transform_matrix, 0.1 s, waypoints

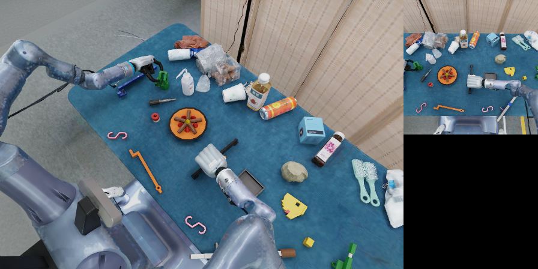R 395 -34 40, 0 2 -100, 1 100 2, 14, tips -6 98 109, -21 115 141, -24 79 88, -41 80 79, -57 82 66. L 526 416 57, 37 -60 -71, 85 52 0, 36, tips 1 95 124, 19 125 150, 19 78 80, 37 82 73, 54 83 64. Camera 181 -221 850, 32 34 -89, 73 -68 0
right matrix: -1.000 0.010 -0.004 0.395 0.010 1.000 0.025 -0.034 0.004 0.025 -1.000 0.040; gripper: 0.014; thumb: -0.006 0.098 0.109; index: -0.021 0.115 0.141; middle: -0.024 0.079 0.088; ring: -0.041 0.080 0.079; little: -0.057 0.082 0.066
left matrix: -0.371 0.853 0.368 0.526 0.603 0.523 -0.603 0.416 -0.707 -0.001 -0.708 0.057; gripper: 0.036; thumb: 0.001 0.095 0.124; index: 0.019 0.125 0.150; middle: 0.019 0.078 0.080; ring: 0.037 0.082 0.073; little: 0.054 0.083 0.064

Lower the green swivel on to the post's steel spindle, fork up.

right matrix: -1.000 0.016 -0.014 0.394 0.016 1.000 0.014 -0.035 0.014 0.013 -1.000 0.041; gripper: 0.000; index: -0.021 0.114 0.140
left matrix: -0.373 0.850 0.372 0.527 0.601 0.527 -0.601 0.416 -0.707 0.000 -0.708 0.060; gripper: 0.000; thumb: 0.001 0.094 0.125
